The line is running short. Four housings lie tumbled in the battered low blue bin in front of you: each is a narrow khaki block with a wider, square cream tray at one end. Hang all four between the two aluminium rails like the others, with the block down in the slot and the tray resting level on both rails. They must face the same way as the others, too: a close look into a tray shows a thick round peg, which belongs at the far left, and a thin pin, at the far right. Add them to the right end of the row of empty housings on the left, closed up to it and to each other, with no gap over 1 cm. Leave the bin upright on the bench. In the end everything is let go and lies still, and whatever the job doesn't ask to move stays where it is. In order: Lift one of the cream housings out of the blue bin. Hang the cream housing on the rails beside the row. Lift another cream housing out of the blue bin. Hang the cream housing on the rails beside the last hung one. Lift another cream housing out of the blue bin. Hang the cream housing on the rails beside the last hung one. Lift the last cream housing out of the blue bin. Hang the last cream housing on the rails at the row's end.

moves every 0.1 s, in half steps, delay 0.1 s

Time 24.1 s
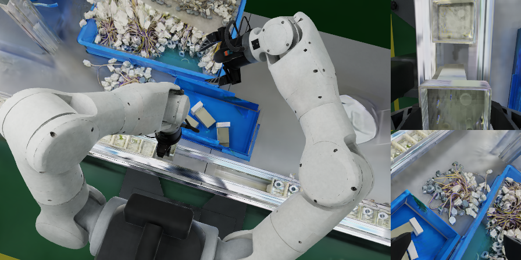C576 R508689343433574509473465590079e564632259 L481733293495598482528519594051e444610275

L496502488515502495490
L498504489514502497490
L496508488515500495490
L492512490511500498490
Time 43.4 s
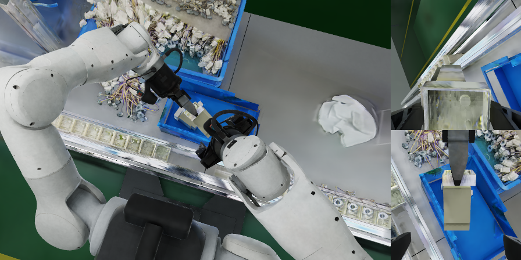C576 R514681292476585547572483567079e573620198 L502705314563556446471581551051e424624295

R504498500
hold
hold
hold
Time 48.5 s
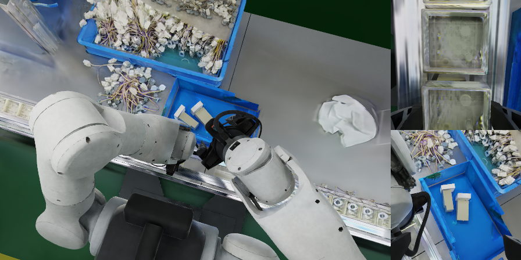C576 R515679291476584548572482567079e572620195 L487747287498600503528498596051e454612274

L497506501
L497506501
L497508501e496508517
L497510501e495508518
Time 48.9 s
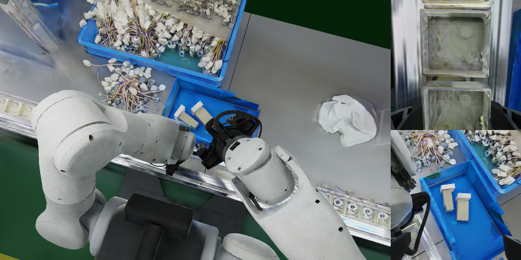C576 R515679291476584548572482567079e572620195 L487748288498600503528498596051e454613275

L499510497
L500508500
L500506500
hold
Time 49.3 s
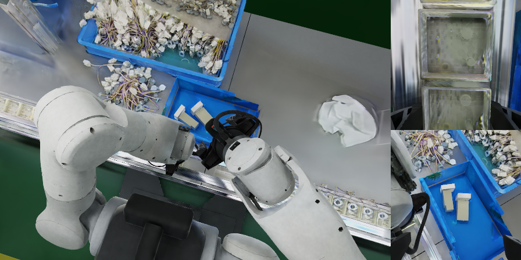C576 R515679291476584548572482567079e572620195 L487750287498600503528498596051e454614278

hold
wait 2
L500502500500500500514
L500502500500500500512
L500502500500500500508
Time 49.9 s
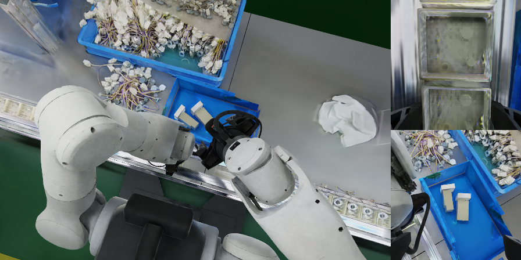C576 R515679291476584548572482567079e572620195 L487750287498600503528498596058e454614278

hold
hold
hold
L500470500500500500518
L500440500500500500518
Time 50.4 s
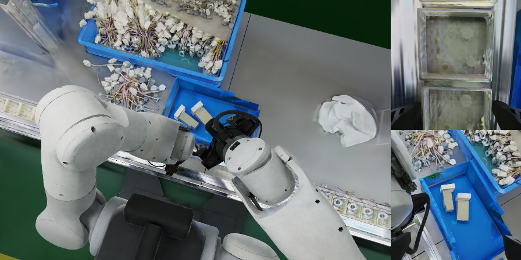C576 R515679291476584548572482567079e572620195 L486749287497600503527498596066e452613277

L494412510496500483510
L482400517493500467500
L459402526491498463500
L446408529491498463500
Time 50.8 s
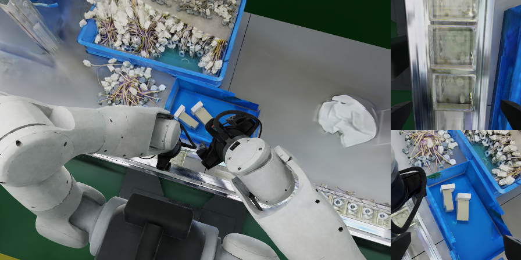C576 R515679291476584548572482567079e572620195 L483732289512599498529499596079e432607270

L439418532491496463500
L437426531491496463500
L464458519495496478500
L490486512500496493500
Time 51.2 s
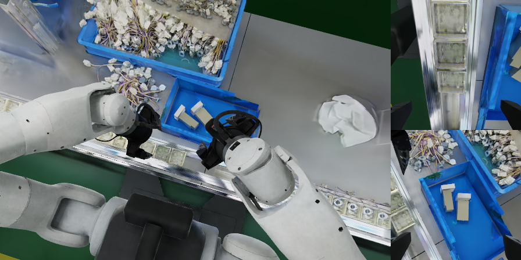C576 R515679291476584548572482567079e572620195 L472717295535593491528499596079e403609260

hold
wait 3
R502502504e498498503
R504512517497504501500e494488517
R509526534492508502500e485476538
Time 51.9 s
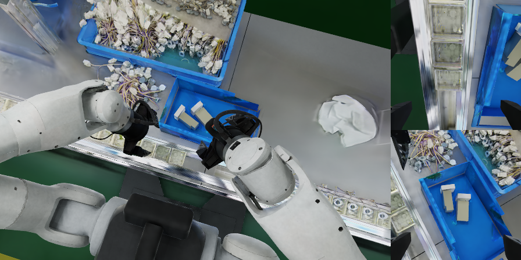C576 R515680292476584548573483567079e571619197 L471716295537593491527499596079e401610258

R516542549484510502500e477468561
R523562560480512501500e470464583
R526582571478512500500e465466603
R527604572478512498500e459474623
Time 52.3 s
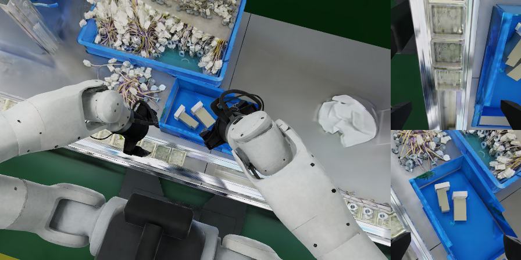C576 R518688303477588542578490562079e567614209 L471716295537593491527499596079e401610258

R527626572475510494500e454488639
R524644566475508491500e449504650
R518658557478504490500e447524653
R510666544478500490500e445544648
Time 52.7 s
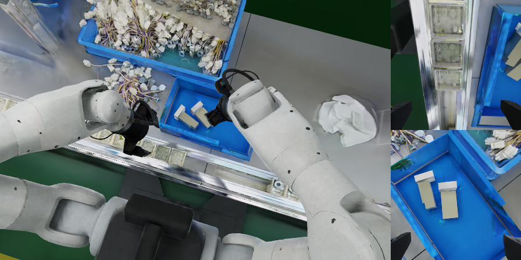C576 R523711319482593532582496558079e558612235 L471716295537593491527499596079e401610258

R498668532479496489500e442560641
R486664517482490491500e442570627
R476656504484488492500e445576607
R472638496485488493500e448576588
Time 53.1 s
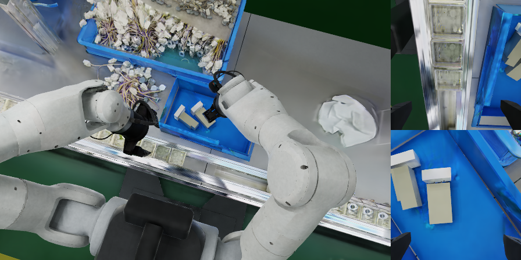C576 R522742327487597521580497560079e547623261 L471716295537593491527499596079e401610258

R468614491488488497500e457568567
R473586487491490499500e466554545
R483554489496494500500e478532526
R493524493e491514511
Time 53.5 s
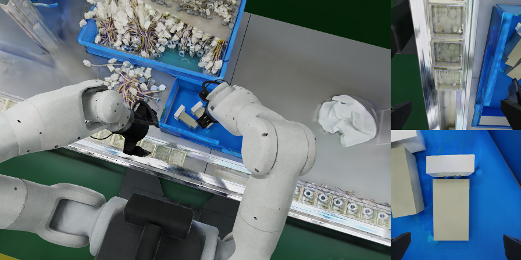C576 R517761326488598514575500566079e539634273 L471716295537593491527499596079e401610258

R498506496
hold
hold
hold
R497512501498500499474
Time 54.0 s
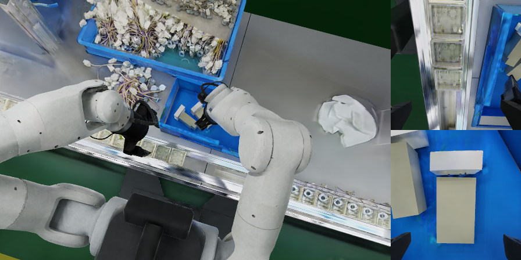C576 R517763326488598513575500566079e538636274 L471716295537593491527499596079e401610258

R496524502498502499474
R494532501498502499485
R496526500
R497526501
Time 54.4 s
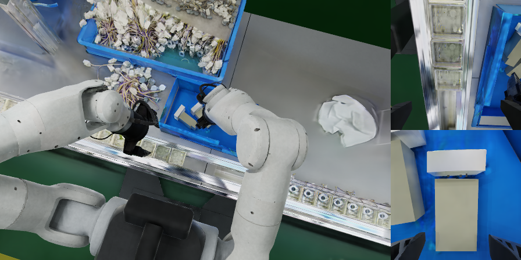C576 R516767326488598513575500566054e538639276 L471716295537593491527499596079e401610258

R498528503
R497532501
R497532501
R500520500
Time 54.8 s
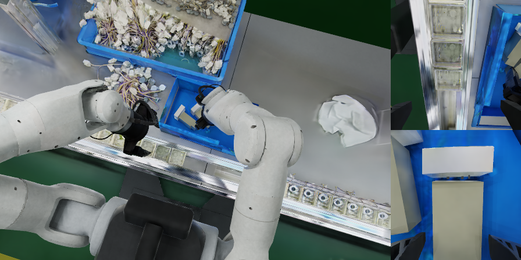C576 R515773327488598513575500566054e537643278 L471716295537593491527499596079e401610258

R499520502
R498526503
R497520501
R499508497500500500476
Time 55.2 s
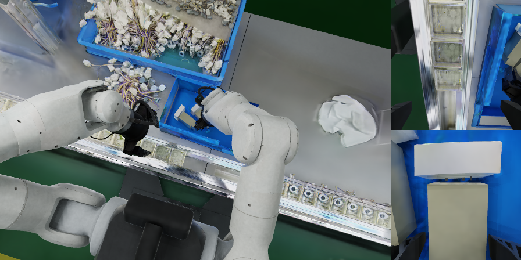C576 R515777327488598513576500566054e537647280 L471716295537593491527499596079e401610258

R502502501500500500476
R502500501500500500487
R503500499500500500488
R503500499500500500488
R501500498500500500488
R503464499
R501426498
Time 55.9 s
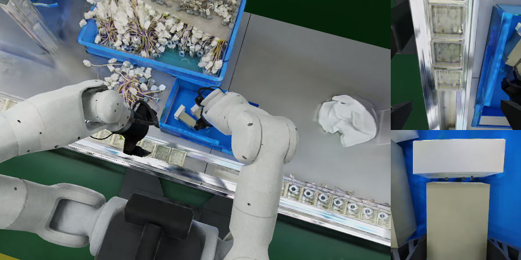C576 R515776327488599512575501566042e536646279 L471716295537593491527499596079e401610258

R499402509
R498398511
R500400512
R498400511
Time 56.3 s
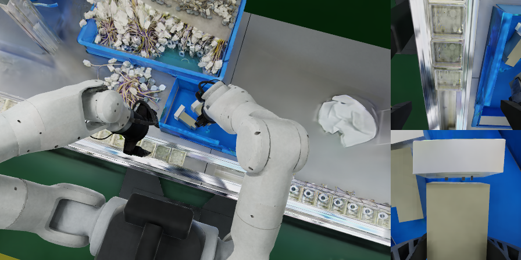C576 R515760326489599512575501566042e537635273 L471716295537593491527499596079e401610258

R498436511
R499474509
R497496501
R497498501
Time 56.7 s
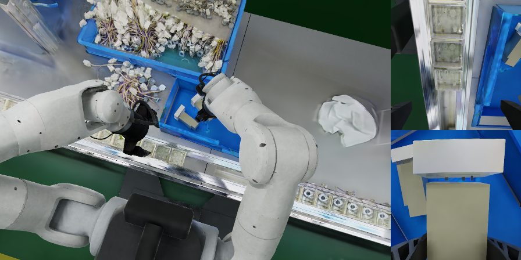C576 R515750327489599513576500566042e537628269 L471716295537593491527499596079e401610258

R496496502
R496496502
R496498502
hold
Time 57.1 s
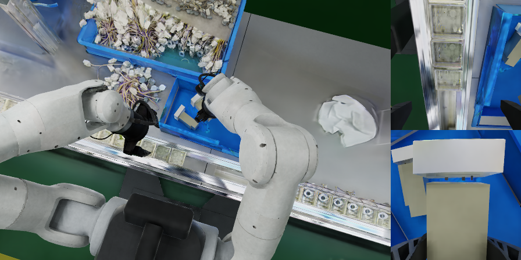C576 R515750327489599513575500566042e537628269 L471716295537593491527499596079e401610258

hold
R495496504501500503490e503500499
R486490515504496512490e511500498
R474478526508490524490e522500495
R471466531513484532490e533500493
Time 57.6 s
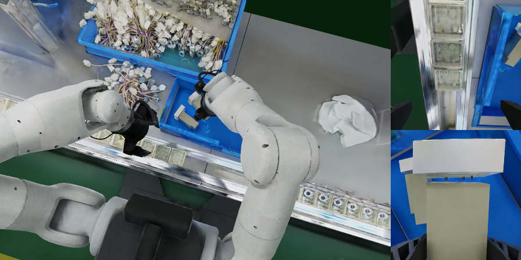C576 R512748329481597515573504568042e539628268 L471716295537593491527499596079e401610258

R472454532516478539490e544502490
R475440524515472543490e551504487
R485432512515468543490e556506484
R497430493517462540490e557508482
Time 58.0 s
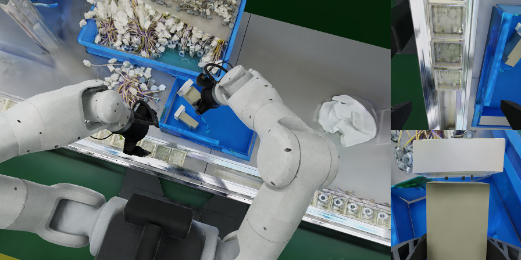C576 R504737334451585517555515582042e547628266 L471716295537593491527499596079e401610258

R513434475517458537490e558510480
R529442459514456530490e556512479
R542454449512456522490e552512479
R547466445511460516490e545512481
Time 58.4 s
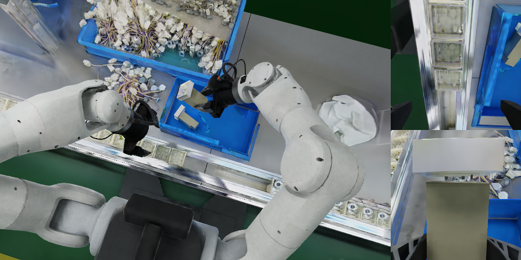C576 R506723327428569505520515597042e558630262 L471716295537593491527499596079e401610258

R550480449509466513490e537512483
R543490459505474508490e528510487
R528498475502486504490e517506492
R513500491e508502495
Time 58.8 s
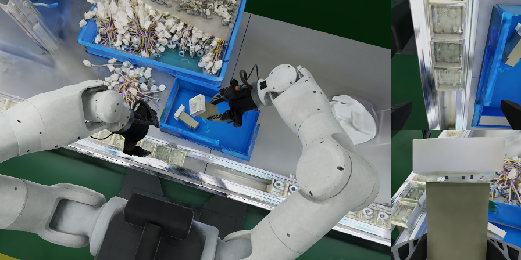C576 R514719317423563491496510599042e564632259 L471716295537593491527499596079e401610258

R505502496
R502504497
R501504498
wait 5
L502498504503502499500e497500501
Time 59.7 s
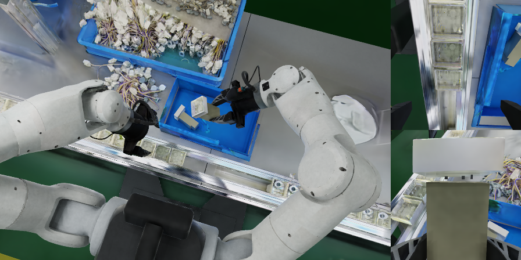C576 R515719317423562490495510599042e565632259 L471716295537593491527499596079e401610259

L512496515509512497500e497504508
L527490532518524490500e497508519
L541484543526534486500e495512530
L551478550531544482500e492516538
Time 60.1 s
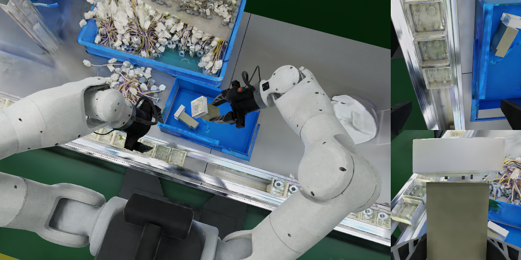C576 R515719317423562490495510599042e565632259 L475714300540592495539488591079e400611261

L560472551533550478500e492520545
L564468548533552478500e491524547
L566464542534554477500e491526547
L563460536534554477500e491528544
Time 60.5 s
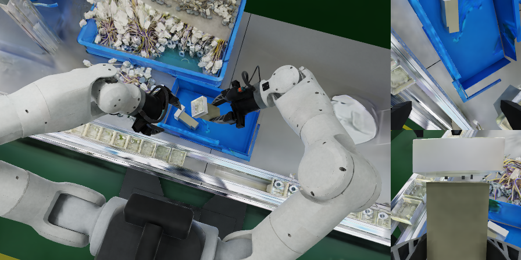C576 R515719317423562490495510599042e565632259 L486708310553585500565460565079e398616269

L553462529530550479500e490530541
L544464524526544481500e491530537
L533470519524538485500e491528532
L524476515519532489500e493524526
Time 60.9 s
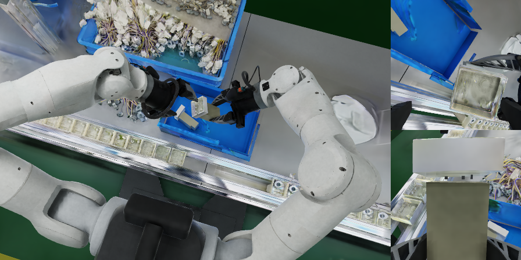C576 R515719317423562490495510599042e565632259 L496701316564577497575439527079e396621277

L515484510513524491500e494518520
L508490505508514495500e497512512
L503496502e500504504
hold
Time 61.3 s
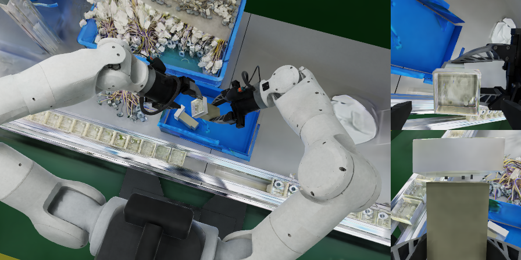C576 R515719317423562490495510599042e565632259 L498698318567574494574434511079e395624280

hold
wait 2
L517518499e513500513
L545552496498498499500e538504537
L550562489e544506543
